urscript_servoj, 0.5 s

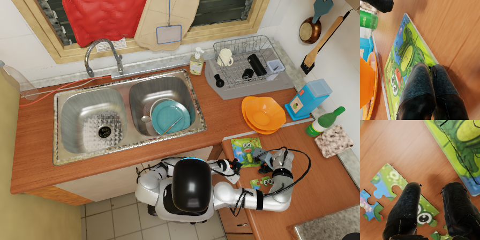R joints -86 -110 103 7 28 13 80, 163 -348 46, -7 23 -97, 86 -47 -17, 22. L joints -56 -17 -79 21 17 25 -13, 186 -262 13, 22 -88 -43, -47 29 -83, 0. Camera -118 26 1010, 47 2 -88, 7 -100 2
servoj([-1.5081, -1.9268, 1.7952, 0.1225, 0.4893, 0.2271, 1.4007]) # right
rq_move(182) # right
servoj([-0.9815, -0.3047, -1.3782, 0.3750, 0.3026, 0.4372, -0.2244]) # left
rq_move(255) # left

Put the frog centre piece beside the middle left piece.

servoj([-1.5758, -1.6530, 1.7180, 0.1274, 0.6584, 0.9326, 1.1955]) # right
rq_move(184) # right
servoj([-0.9665, -0.2825, -1.4017, 0.3914, 0.2845, 0.4650, -0.2738]) # left
